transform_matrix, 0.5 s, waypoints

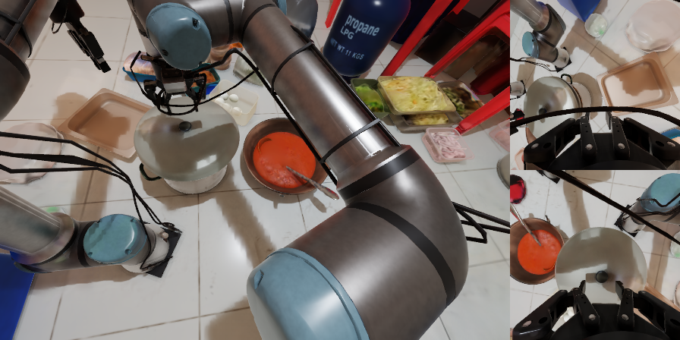R 352 274 329, 2 0 -100, -56 83 -1, 65. L 412 558 332, -15 -31 -94, 40 85 -34, 36. Camera 2 14 773, 47 3 -88, 29 -95 12
right matrix: -0.828 -0.561 0.017 0.352 -0.561 0.828 0.002 0.274 -0.015 -0.008 -1.000 0.329; gripper: 0.065
left matrix: -0.907 0.395 -0.145 0.412 0.421 0.853 -0.307 0.558 0.002 -0.340 -0.940 0.332; gripper: 0.036

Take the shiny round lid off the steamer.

right matrix: -0.820 -0.572 0.001 0.351 -0.572 0.820 -0.004 0.283 0.001 -0.004 -1.000 0.311
left matrix: -0.907 0.395 -0.145 0.412 0.421 0.854 -0.306 0.558 0.002 -0.339 -0.941 0.332
